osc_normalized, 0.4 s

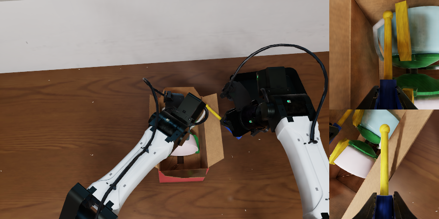R 379 -188 216, 33 41 -85, 46 -85 -23, 14. L 413 -30 145, 51 4 -86, -10 -99 -11, 14. Camera 69 3 896, 47 -3 -88, -8 -100 -1

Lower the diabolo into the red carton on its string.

[0.006, 0.003, 0.008, 0.000, 0.000, 0.000, 1.00, -0.001, 0.001, 0.001, 0.000, 0.005, 0.001, 1.00]
